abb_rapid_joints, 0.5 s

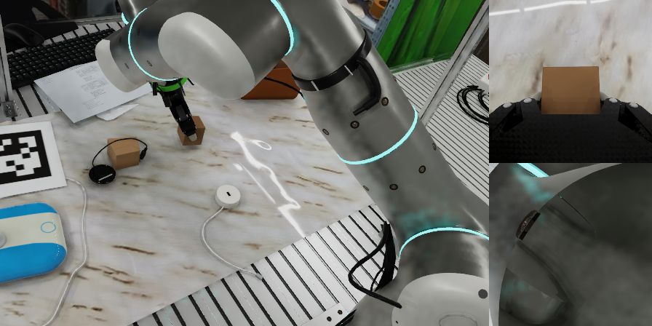R joints 41 -53 -36 90 11 36 106, 679 -56 42, -16 -42 -89, -97 21 7, 56. Camera -33 464 831, 49 -52 -70, -54 -81 23
MoveAbsJ [40.7,-52.9,-35.9,90.0,11.1,36.3,105.6], vmax, fine, tool0;
g_MoveTo 56.0;

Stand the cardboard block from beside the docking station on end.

MoveAbsJ [41.9,-55.5,-36.6,88.6,9.6,35.3,107.7], vmax, fine, tool0;
g_MoveTo 16.1;
